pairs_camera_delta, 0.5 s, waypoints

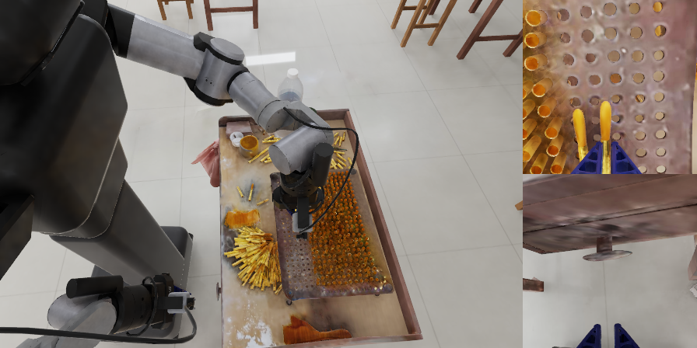R -195 328 797, 54 20 82, 6 96 -27, 10. L 91 111 810, 3 64 77, -100 1 3, 8. Camera 825, 0 -53 -85

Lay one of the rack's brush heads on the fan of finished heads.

R: position x=+1 y=+0 z=+0 rotation rx=+0.0 ry=-0.1 rz=+0.0 grip=-1 | L: position x=-2 y=-10 z=-13 rotation rx=+0.0 ry=-0.1 rz=+0.0 grip=-8
